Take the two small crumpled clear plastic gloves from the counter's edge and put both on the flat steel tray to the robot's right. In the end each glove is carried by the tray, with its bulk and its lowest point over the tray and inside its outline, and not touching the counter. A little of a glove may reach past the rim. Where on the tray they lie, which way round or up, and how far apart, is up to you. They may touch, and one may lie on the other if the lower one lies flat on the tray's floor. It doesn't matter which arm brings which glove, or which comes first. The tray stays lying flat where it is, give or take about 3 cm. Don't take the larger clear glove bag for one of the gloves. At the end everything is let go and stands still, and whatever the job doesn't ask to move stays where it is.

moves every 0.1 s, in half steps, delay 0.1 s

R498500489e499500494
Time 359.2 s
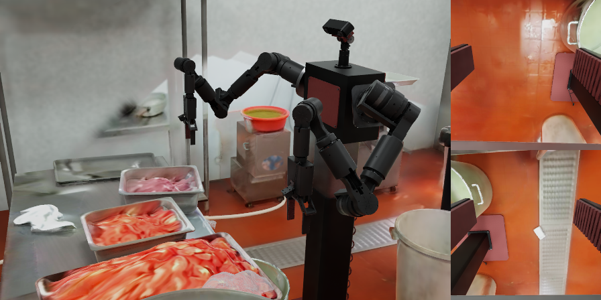C519 R460675785499600499470501596087e497643824 L557673576501600499467502594086e601645566

R496504459494496501500e499500480 L504500498
R491506415491490503500e499500458 L505500496
R491504372488486504500e496498437 L502500497
R495496334484482506500e495490417
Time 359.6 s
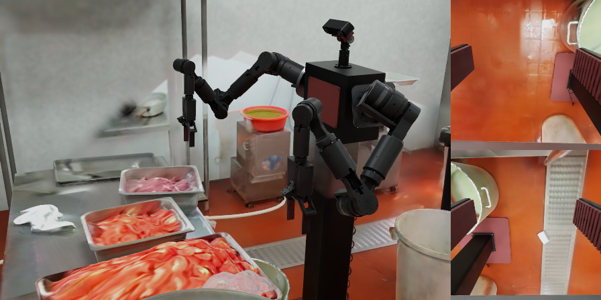C519 R459675773497600494466505594087e497643819 L557673576501600499467502594086e601645566

R503486303480476508500e496486404
R517476279480472513500e498478394
R533462261480470516500e503466387
R553448252480466520500e506456382
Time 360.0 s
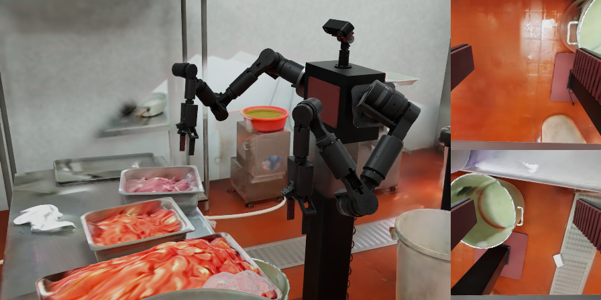C519 R460672733492598480450513585087e496639800 L557673576501600499467502594086e601645566

R572436253480464523500e512448383
R589428264481464526500e517440387
R602424280481464528500e522436394
R608424303483466529500e526434407
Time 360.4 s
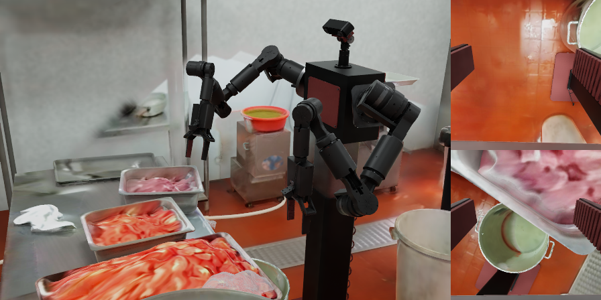C519 R474659684483591463429514569087e498628777 L557673576501600499467502594086e601645566

R608430332486468529500e526436417
R603438362489472528500e526442431
R588448392489478524500e524450446
R568462423491482518500e520464463
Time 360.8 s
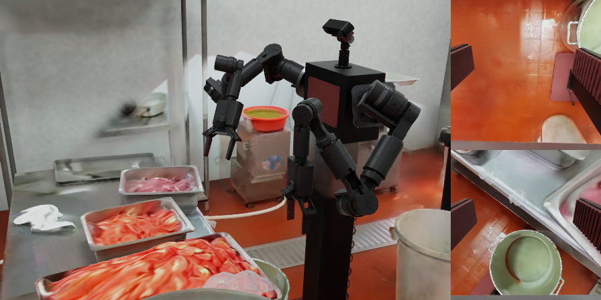C519 R495645652475582449414505551087e503617762 L557673576501600499467502594086e601645566

R541480455495490511500e512480479
R517494485e507490490
R505500496
hold
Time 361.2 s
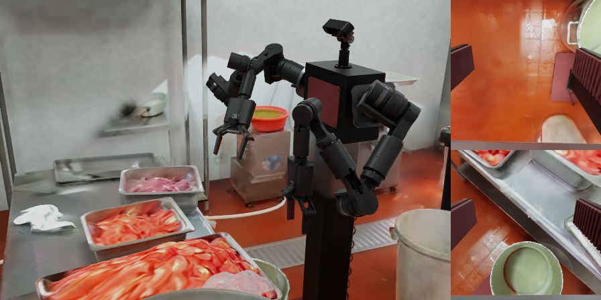C519 R502641644472579445411500545087e505612757 L557673576501600499467502594086e601645566

hold
R500504500
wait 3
R499506494e503502499
R499516476497496498500e506510499
R496530455494494498500e513520499
R493548438492494497500e519528496
